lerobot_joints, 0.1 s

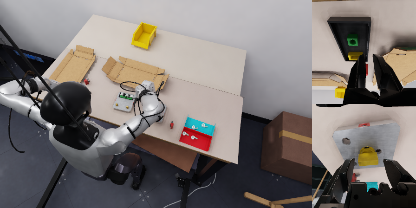R joints -94 -48 98 9 21 52 64, 309 -164 49, -1 -26 -96, 100 -5 0, 52. L joints -101 109 -121 -20 67 -34 -12, 218 277 49, 36 -2 -93, -2 100 -2, 13. Camera -145 -360 937, 46 19 -86, 38 -92 0
{"right_j1.pos": -94.4, "right_j2.pos": -47.5, "right_j3.pos": 98.0, "right_j4.pos": 8.9, "right_j5.pos": 21.0, "right_j6.pos": 51.7, "right_j7.pos": 64.4, "right_grip.pos": 63, "left_j1.pos": -101.4, "left_j2.pos": 108.7, "left_j3.pos": -120.8, "left_j4.pos": -19.9, "left_j5.pos": 67.0, "left_j6.pos": -33.8, "left_j7.pos": -12.3, "left_grip.pos": 16}

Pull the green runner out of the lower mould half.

{"right_j1.pos": -101.6, "right_j2.pos": -49.0, "right_j3.pos": 98.6, "right_j4.pos": 3.6, "right_j5.pos": 21.1, "right_j6.pos": 53.6, "right_j7.pos": 68.9, "right_grip.pos": 36, "left_j1.pos": -101.4, "left_j2.pos": 108.7, "left_j3.pos": -120.8, "left_j4.pos": -19.9, "left_j5.pos": 67.0, "left_j6.pos": -33.8, "left_j7.pos": -12.3, "left_grip.pos": 17}
